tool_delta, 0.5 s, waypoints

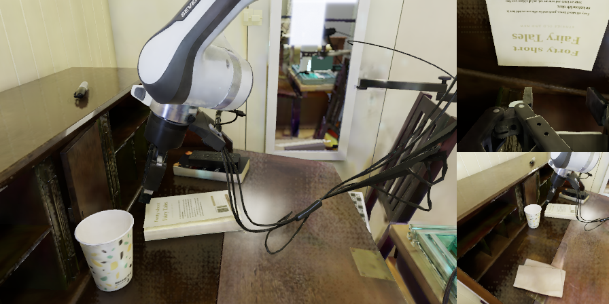R -168 343 577, -37 93 -7, 18 0 -98, 60. Camera 428, 0 41 91, 100 0 0

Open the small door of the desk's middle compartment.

R488493553499497498499
